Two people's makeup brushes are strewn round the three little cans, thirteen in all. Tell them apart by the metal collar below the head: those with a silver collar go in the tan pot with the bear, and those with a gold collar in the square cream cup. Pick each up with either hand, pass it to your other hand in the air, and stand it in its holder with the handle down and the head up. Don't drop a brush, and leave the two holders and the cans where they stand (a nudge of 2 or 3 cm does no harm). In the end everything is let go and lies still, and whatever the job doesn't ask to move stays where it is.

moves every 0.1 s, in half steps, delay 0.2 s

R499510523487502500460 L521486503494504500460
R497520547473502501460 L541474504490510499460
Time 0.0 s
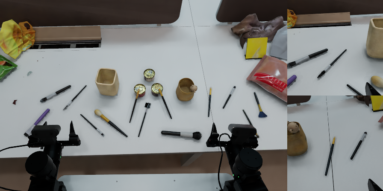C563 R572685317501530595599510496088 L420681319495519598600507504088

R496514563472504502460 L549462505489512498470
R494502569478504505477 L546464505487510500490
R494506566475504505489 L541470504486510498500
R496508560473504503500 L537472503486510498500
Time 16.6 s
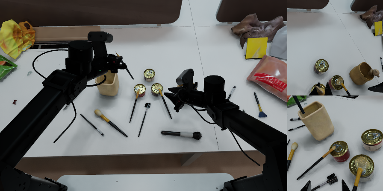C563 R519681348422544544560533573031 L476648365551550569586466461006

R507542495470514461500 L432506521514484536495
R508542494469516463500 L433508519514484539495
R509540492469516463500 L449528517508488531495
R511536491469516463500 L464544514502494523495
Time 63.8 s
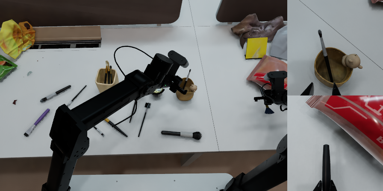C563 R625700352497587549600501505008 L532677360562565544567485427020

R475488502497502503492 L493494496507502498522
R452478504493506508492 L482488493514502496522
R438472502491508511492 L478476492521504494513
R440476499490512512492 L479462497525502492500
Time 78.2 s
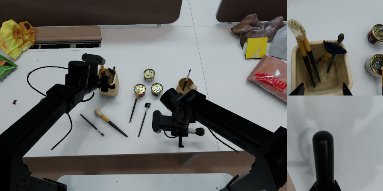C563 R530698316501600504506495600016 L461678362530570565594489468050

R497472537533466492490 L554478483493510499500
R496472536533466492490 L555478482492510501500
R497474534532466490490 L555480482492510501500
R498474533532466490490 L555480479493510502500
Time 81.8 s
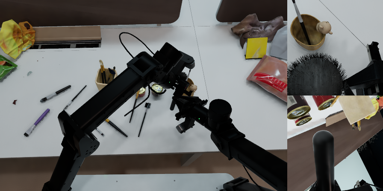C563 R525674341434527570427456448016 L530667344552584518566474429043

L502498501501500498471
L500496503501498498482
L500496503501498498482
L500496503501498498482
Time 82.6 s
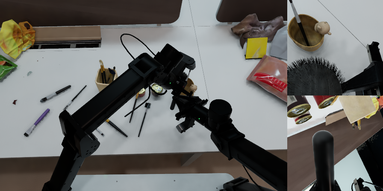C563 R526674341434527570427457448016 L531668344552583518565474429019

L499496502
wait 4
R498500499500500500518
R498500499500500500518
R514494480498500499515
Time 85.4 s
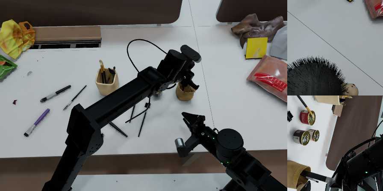C563 R531666318446531578478405523032 L543676366562561550567492426019

R506506490468522528500 L505530504492502501500
R506508490468522528500 L504528501492502501500
R506506490471520525500 L504526501493502502500
R505508494480514517500 L502522501
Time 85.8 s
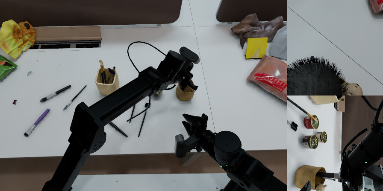C563 R531665316449536578499409541032 L543680366562563546567488426019

R505506494481514516500 L500524503496500502500
R505506491480514517500 L500526503494500500500
R505506494484512513500 L500524503
R505508497490508505500 L500524503
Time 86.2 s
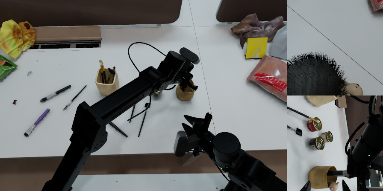C563 R531665314450538578514415551032 L543682367563564545567486427019

R506506500494504500500 L500524503496500502500
R504506501 L500520503
R504506501 L500516503
R503506500 L500510503
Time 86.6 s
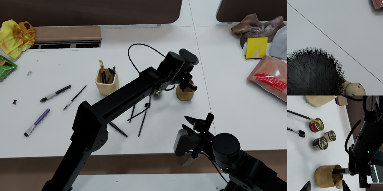C563 R531665313451539578518417553032 L543684367563565544567485427019

R503506500 L502508501
L500510500
L500510500
L500508500
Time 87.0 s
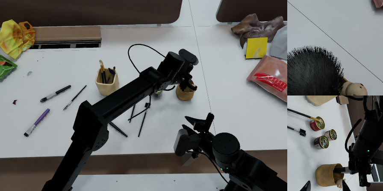C563 R531666313451540578518418554032 L543684367563565543567484427019

L500506500
L500506500
L500506500
L500504500
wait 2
L500496500
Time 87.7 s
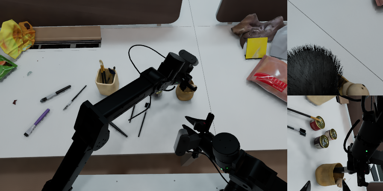C563 R531666314452540578518418554032 L543686367562566543567484427019

L500496500
L500496500
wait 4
L500498500500500500514
L500498500500500500513
L500498500500502500508
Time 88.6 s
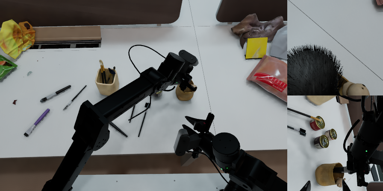C563 R531666314452540578518418554032 L543686367562566543567484427021

hold
hold
hold
L489488491
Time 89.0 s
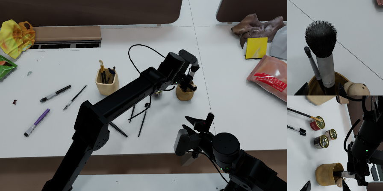C563 R531666314452540578518418554032 L543686367562566543567485427031

L476478482
L451452466
L433432456
L438462455497496503500
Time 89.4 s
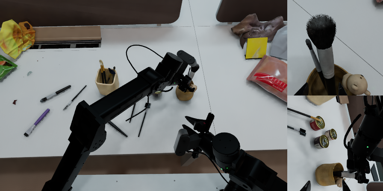C563 R531666314452540578518418554032 L538683363561567542567484427031

L452502461491492508500
L456540462483488514500
L454544458481486516500
L454534461484486515500
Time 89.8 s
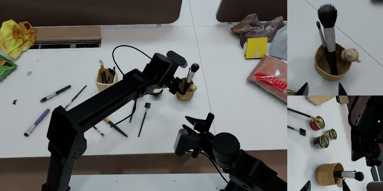C563 R531666314452540578518418554032 L528679356557571541569484430031

L454532461484488515500
L453536460483488514500
L453538460481486516500
L454536461481486516500
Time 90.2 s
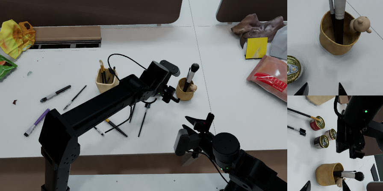C563 R531666314452540578518418554032 L519684348548580537576484437031

L454534458483486517500
L454534461483486517500
L457532464484486515500
L462530467481486516500
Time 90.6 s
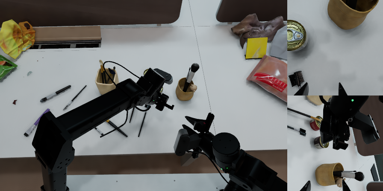C563 R531666314452540578518418554032 L513689342539586532581485443031

L464528469481486516500
L467526471483488517500
L470526474483488517500
L471524475482486518500
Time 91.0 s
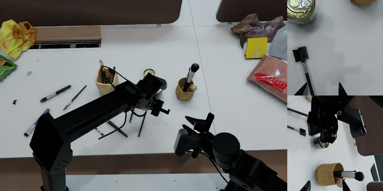C563 R531666314452540578518418554032 L506693336528593525586487451031

L473524477482486518500
L474524478482486518500
L474522478482488518500
L476522479482488518500
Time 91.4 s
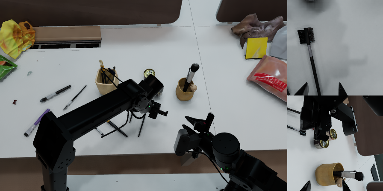C563 R531666314452540578518418554032 L502695333520596518590489458031

L479520482482488518500
L482516487487490515500
L482514487487490515500
L480514486486490517500
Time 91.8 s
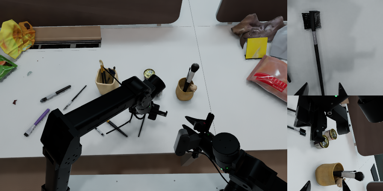C563 R531666314452540578518418554032 L500697330511599509593493465031

L484514489488492514500
L482514487490492512500
L484512489490492512500
L485512490492494509500
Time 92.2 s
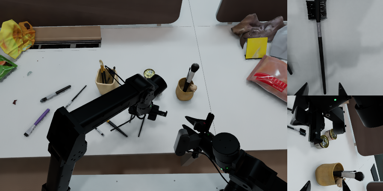C563 R531666314452540578518418554032 L498698329504600503595497469031

L488510492495496506500
L491508495496498505500
L491508495496498505500
L491508495496498505500
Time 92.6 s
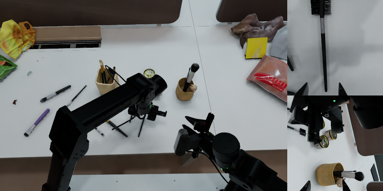C563 R531666314452540578518418554032 L497699328502600501596498471031

L492508493
L494506495
L497504497
L497504497
hold
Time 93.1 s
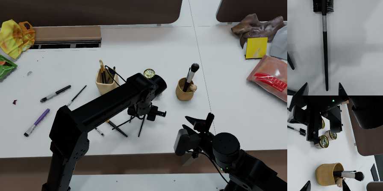C563 R531666314452540578518418554032 L496699327500600499596499472031

hold
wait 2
L500506500
L499512502
L500514503
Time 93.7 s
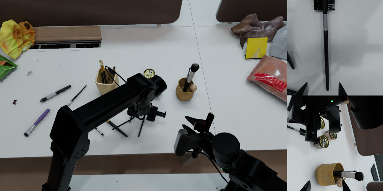C563 R531666314452540578518418554032 L496700327500600499596500472031

L502516504
L502518504
L502516504
L502516504
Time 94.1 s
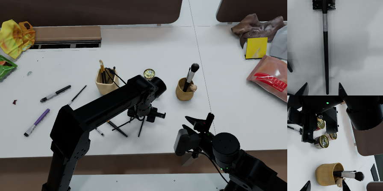C563 R531666314452540578518418554032 L496702327500600499596500472031

L500516503
L500518503
L500516503
L502516504
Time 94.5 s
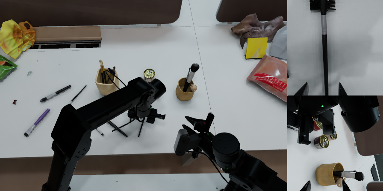C563 R531666314452540578518418554032 L496705327500600499596500472031

L502516504
L500516503
L500516503
L502516504
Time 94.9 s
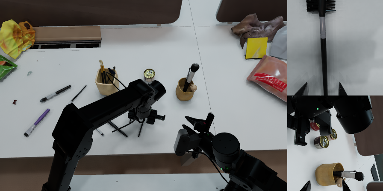C563 R531666314452540578518418554032 L496708327500600499596500472031

L502518504
L500518503
L500516503
L500516503
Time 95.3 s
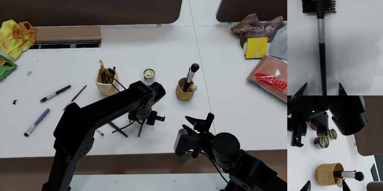C563 R531666314452540578518418554032 L496711327500600499596500472031

L502516504
L502518504
L500500500
hold
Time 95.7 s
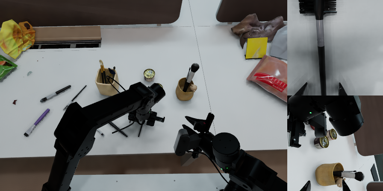C563 R531666314452540578518418554032 L496712327500600499596500472031

hold
hold
L500504500499500502468
L500504500499500502468
L501502498498500499482
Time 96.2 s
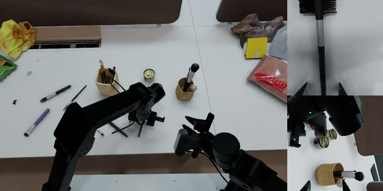C563 R531666314452540578518418554032 L496712327500600499596500472024

hold
L501504498
L501504498
L501488498
L503474497
L501436496
L500400500
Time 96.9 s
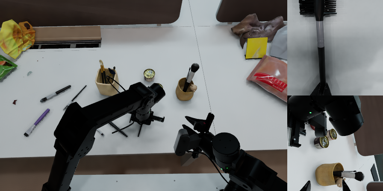C563 R531666314452540578518418554032 L496712327499600498596500472004

L500420500
L497462495
L497494492
L501496496
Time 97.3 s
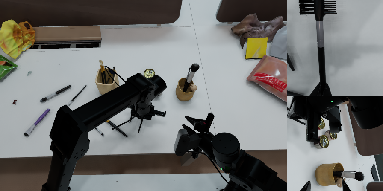C563 R531666314452540578518418554032 L496699327500600499596500472004

L501494498
L501494498
L501494498
L503496500
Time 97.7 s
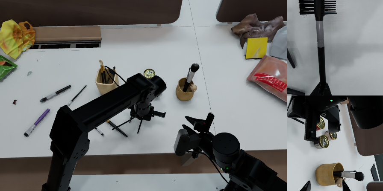C563 R531666314452540578518418554032 L496700327500600498596500472004

L502496501
hold
hold
hold
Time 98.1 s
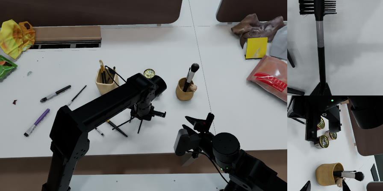C563 R531666314452540578518418554032 L496699327500600498596500472004

R503500518488500508507 L521490510513506490496
R508502536477502517507 L540480521524512481496
R506500545468500525500 L555474528533518473496
R503498542468498528500 L556476533535520472496
R502498541468498528500 L554478533535520472496
R502500541468498528500 L554476533536518473496
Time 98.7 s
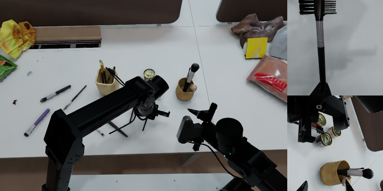C563 R534667321450547573527429565038 L503696329512599511594492466004

R505498541468500528500 L551476530536518473496
R503498539467500527500 L549476529538518472496
R501498535467500527500 L545478528538518472496
R501500533465498528500 L543476526536520470496
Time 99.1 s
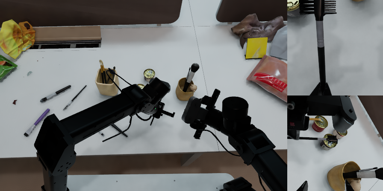C563 R536667331442553562540452578038 L512692334532590530586485452004

R499502528467500530500 L542474525537520469496
R495502527467500530500 L540474524537520469496
R489504522467500527500 L536474523537518469496
R486504520467500527500 L534474521537518469496
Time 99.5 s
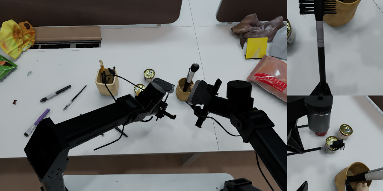C563 R537668338434554552548477585038 L518690337550576542577482439004

R481506513465500528500 L531474519539520467496
R480506512465500528500 L530472518540520469496
R478506507471500525500 L528470516540518469496
R478506505475500523500 L527472515540518469496
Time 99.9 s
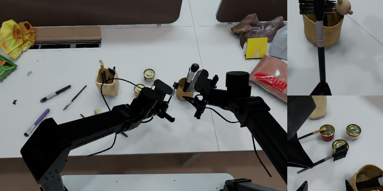C563 R534670342427553542551503586038 L522689340567556548567482428004

R478504505485500514500 L522480514537520469496
R476502506495498509500 L519480511537520469496
R476500506 L519476508535516472496
R481502507 L516478506531514476496
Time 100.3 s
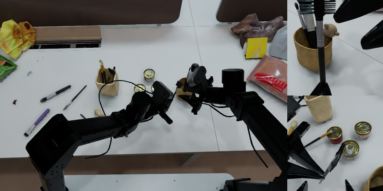C563 R531672343423551537551517584038 L526687342579536549557486419004

R489502504 L510482503521510484496
R489504504500500500491 L504488501512504492496
R489506504501500498490 L502492501507502495496
R486506504500500500493
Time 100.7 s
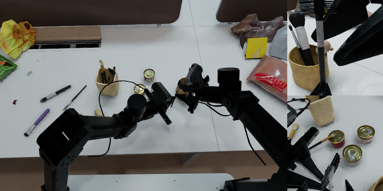C563 R528673344421550537551518584035 L528685343586519547550492414004

R489506504
R493504502500500500470
R496502502501498498470
R497502500501498498484
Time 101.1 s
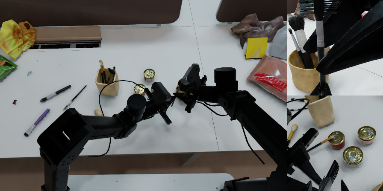C563 R526674345422550537551518584016 L528684343586518547549492413004

R495500496
R495500496
R495498496
R497498497
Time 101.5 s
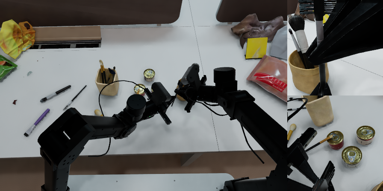C563 R526674346422551537551517584005 L528684343586517547549493413004

R495500496
R498500496
R497500497
R497500497
R498500496
R498500496
R497500497
R497500497
R497500497
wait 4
L501500498500500500519
L501500498500500500519
L479498490500500500514
R514502512501506498496 L456496484
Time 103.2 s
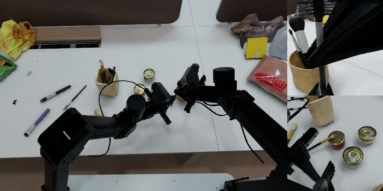C563 R524674344420550534548519586005 L528684343587517547549493413020

R520482523504522495496 L441496483489492509510
R522462529507538492496 L438498489481486516510
R523448535509546489496 L436512498474480525506
R526448538508546491496 L435530502468480528500
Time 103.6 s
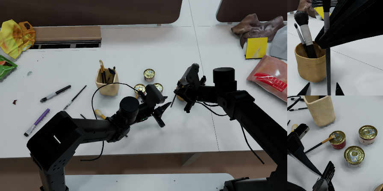C563 R526673345423551539554518582005 L521683340585521548551492414028

R531454540505548491496 L435538508465478528500
R533454541505548491496 L438540508465478528500
R536462544505548491496 L443534509467478527500
R539470549506548490496 L447530510468478528500
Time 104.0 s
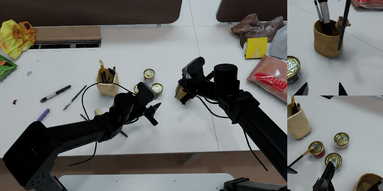C563 R530663352442553562577510563005 L509687340573545552563486424031

R542486552506550490496 L451528508468478528500
R544500553506548490496 L454528505467478527500
R536518547502540491496 L455526503467478527500
R527524539501530493496 L456524502467478527500
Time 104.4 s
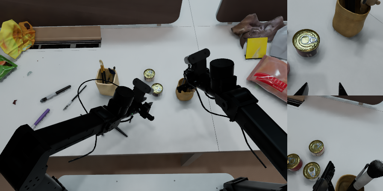C563 R536662360465556575591503540005 L501690342558564550574484434031

R516530527495518496507 L459528499467478530500
R510532519494510498500 L460528497467478530500
R505530515494506498500 L463524497467478530500
R507528514494504498500 L463522497467476530500
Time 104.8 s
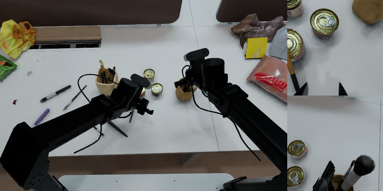C563 R539668365475559577595501530005 L496692343544579544582485445031

R507524514494504498500 L463520494467476530500
R507522514496504499500 L463520494467476530500
R505520510496504499500 L464518493467478530500
R505520510496502499500 L465516491467478530500
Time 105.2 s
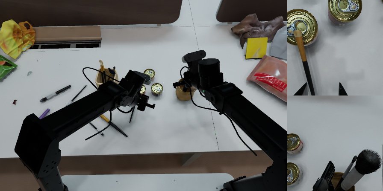C563 R539675366477565573596502529005 L492694344523592531591491459031

R505516510496502499500 L467514490472480526500
R506514508 L468512488476484522500
R508506507498504499500 L474510491484488515500
R508506507 L481506492491494511500
